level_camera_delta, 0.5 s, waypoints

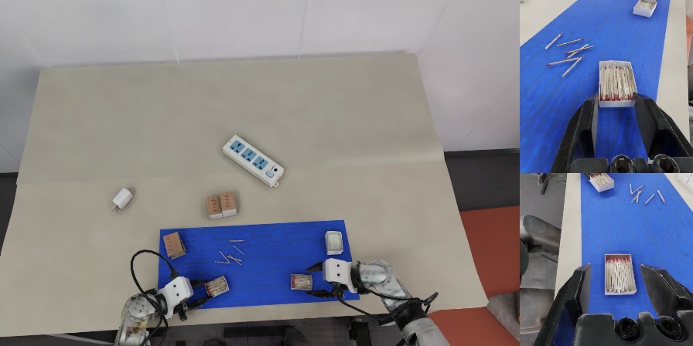R 126 972 191, -84 53 3, 3 1 100, 46. L -118 995 174, 81 47 35, 41 -1 -91, 32. Camera 1020, 1 90 44, 100 -1 0

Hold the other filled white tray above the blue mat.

R523510503500502507501 L498504499500498500499
